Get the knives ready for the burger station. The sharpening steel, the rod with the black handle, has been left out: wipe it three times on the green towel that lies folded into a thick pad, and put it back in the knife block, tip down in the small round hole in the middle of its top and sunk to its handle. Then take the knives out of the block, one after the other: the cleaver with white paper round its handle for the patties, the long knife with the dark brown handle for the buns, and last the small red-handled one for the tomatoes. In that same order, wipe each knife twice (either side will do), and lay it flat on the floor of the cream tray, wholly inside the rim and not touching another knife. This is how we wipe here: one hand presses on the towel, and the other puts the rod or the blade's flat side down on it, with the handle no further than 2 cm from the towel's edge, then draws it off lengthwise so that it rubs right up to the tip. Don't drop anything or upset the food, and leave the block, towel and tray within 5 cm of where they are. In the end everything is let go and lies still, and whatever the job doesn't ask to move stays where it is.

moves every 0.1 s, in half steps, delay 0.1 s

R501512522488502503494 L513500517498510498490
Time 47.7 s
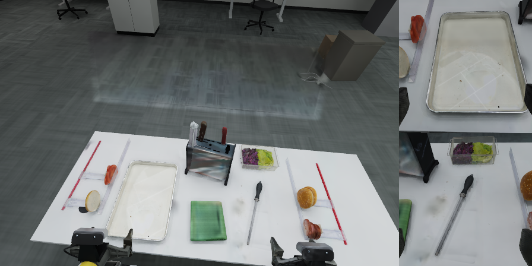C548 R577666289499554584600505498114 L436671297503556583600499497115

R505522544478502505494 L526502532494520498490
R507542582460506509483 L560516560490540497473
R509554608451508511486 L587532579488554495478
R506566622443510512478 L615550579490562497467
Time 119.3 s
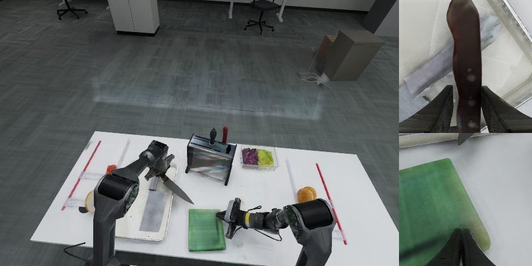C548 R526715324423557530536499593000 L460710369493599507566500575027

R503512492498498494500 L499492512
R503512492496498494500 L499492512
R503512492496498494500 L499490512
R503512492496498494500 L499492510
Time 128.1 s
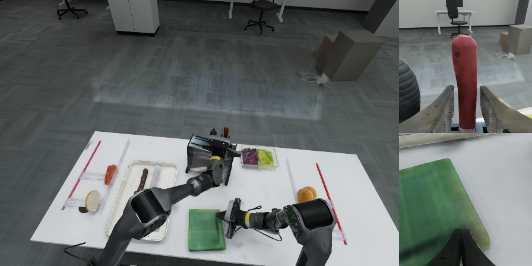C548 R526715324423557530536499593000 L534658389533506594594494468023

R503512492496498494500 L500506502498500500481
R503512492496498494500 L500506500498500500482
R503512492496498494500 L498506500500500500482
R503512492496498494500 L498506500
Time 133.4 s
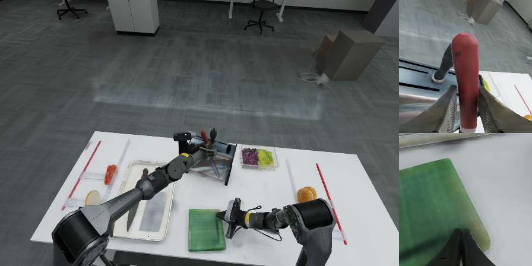C548 R526715324423557530536499593000 L513650368557536574576444468020

R503512492496498494500 L474646464421492511490
R503512492496498494500 L472650462421488521490
R503512492498498494500 L474640462425484525490
R503512492498498494500 L475628459429480524490
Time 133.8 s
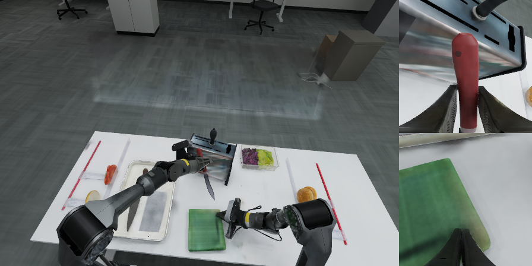C548 R526715324423557530536499593000 L509672361552566554581441493020

R503512492496498494500 L477618457432476528490
R503512492496498494500 L481614453434474530490
R503512492496500494500 L485610447436472534490
R503512492496498494500 L488610441436470536490
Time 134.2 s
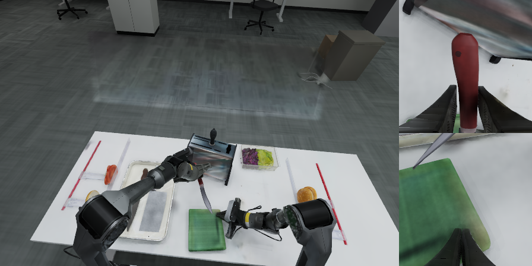C548 R526715324423557530536499593000 L505691354533590528588460526020

R503512492498498494500 L488610439438470538490
R503512492496498494500 L486610437440470538490
R503512492496498494500 L485592447452474531490
R503512492496498494500 L485576455461478524490
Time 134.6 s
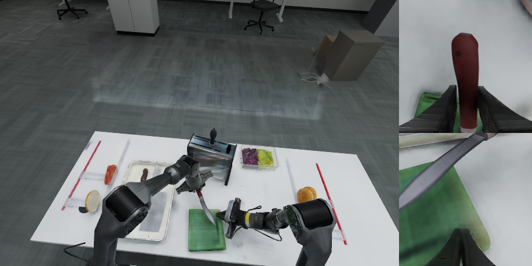C548 R526715324423557530536499593000 L504705346514599505588485546020

R503512492498498494500 L490546471475486516490
R505512492498498494500 L495526482485492509490
R503512492496498494500 L497516488492496504490
R503512492496498494500 L497512490494498502490
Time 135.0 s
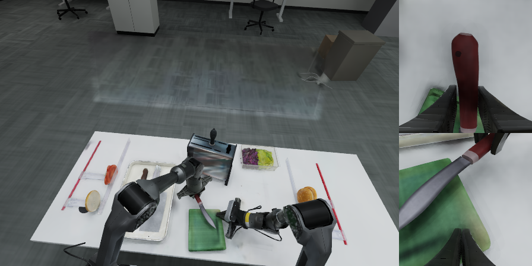C548 R526715324423557530536499593000 L502710343507600494585497552020

R503512492496500494500 L497514488494498502490
R503512492496498494500 L497514490494498502490
R503512492496498494500 L497512490494498502490
R503512492496498494500 L499510490
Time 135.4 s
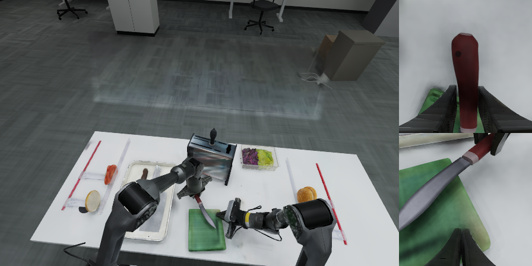C548 R526715324423557530536499593000 L502711343506600494585498553020

R505512492498498494500 L499506492
R503512492498498494500 L500502496
R503512492496498494500
R503512492496498494500
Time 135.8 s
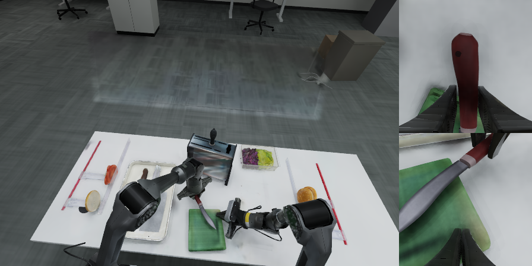C548 R526715324423557530536499593000 L502712342506600492585499553020

R503512492496500494500
R503512492498498494500
R503512492496498494500 L508522503500498498490
R503512492496498494500 L516542507502496494490
R503512492496498494500 L519550509502496494490
R503512492498498494500 L517546511504498494490
R503512492498498494500 L513528509
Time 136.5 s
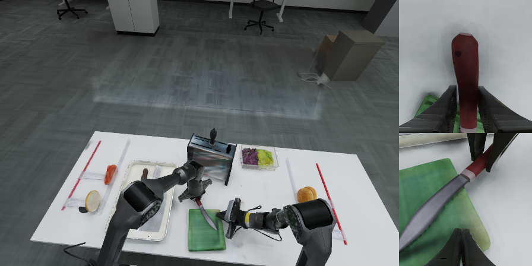C548 R526715324423557530536499593000 L503718342507599490584500555020

R503512492496498494500 L508516507
R503512492496498494500 L494512524506500500490
R503512492496498494500 L480510539508498501490
R503512492498498494500 L469504550512496505490
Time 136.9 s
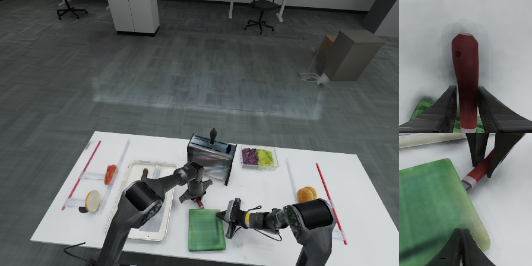C548 R526715324423557530536499593000 L504719342508599490583499555020

R503512492498498494500 L458498561516492507490
R503512492496498494500 L448488563523490511490
R503512492496498494500 L444480564527488514490
R503512492496500494500 L436478564527486514490
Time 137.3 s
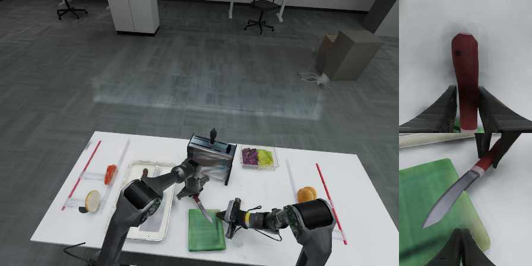C548 R526715324423557530536499593000 L499718348504600496580499559020

R503512492496498494500 L432480562523484513490
R503512492496498494500 L432480558521484511490
R503512492496498494500 L433480554519486511490
R503512492498498494500 L425486555517484509490
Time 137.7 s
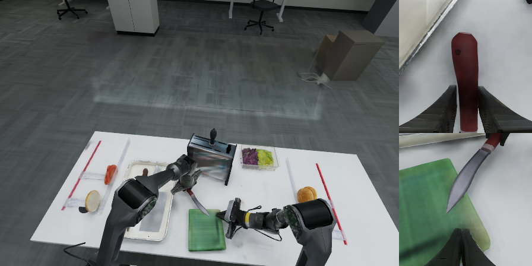C548 R526715324423557530536499593000 L490715355498600505575499566020

R503512492498498494500 L413490558514480507490
R503512492496498494500 L433488544502486496490
R503512492496498494500 L458482531489492485490
R503512492496498494500 L497482510485504481490
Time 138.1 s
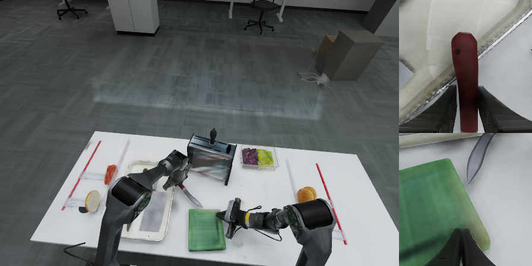C548 R526715324423557530536499593000 L479714361497600505568498573020

R503512492496498494500 L530486494485510479490
R503512492498498494500 L570492470491522487490
R503512492498498494500 L601494450496532494490
R503512492496498494500 L620494428500536498490
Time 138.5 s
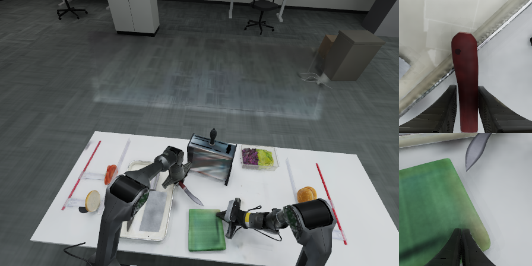C548 R526715324423557530536499593000 L487713357505600497573498568020

R503512492496498494500 L625494416502536498490
R503512492496498494500 L590512432504524500490
R503512492498498494500 L557530452506512500490
R503512492498498494500 L525542480508502499490
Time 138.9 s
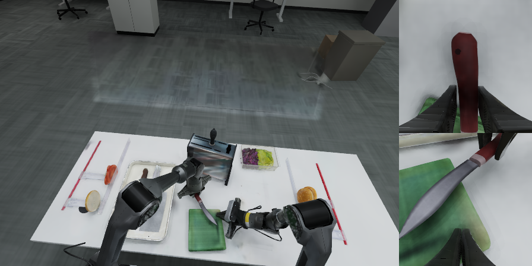C548 R526715324423557530536499593000 L503714344505600495584499555020

R503512492496498494500 L508548499508500499490
R503512492496498494500 L502532508508500499490
R503512492496498494500 L501516510506500500490
R503512492496498494500 L488508527508500501490
